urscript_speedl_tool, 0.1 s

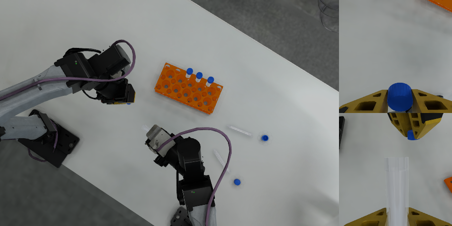R -47 814 6, -63 55 55, 65 0 76, 13. L -132 832 115, 38 88 -26, 92 -39 4, 20. Camera 971, 0 100 9, 100 0 0

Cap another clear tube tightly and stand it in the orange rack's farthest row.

speedl(in_tool([0.000, 0.000, 0.000, 0.00, 0.00, 0.00]), a=5) # right
rq_move(255) # right
speedl(in_tool([-0.140, 0.080, -0.050, -0.29, -0.44, -0.39]), a=5) # left
rq_move(236) # left
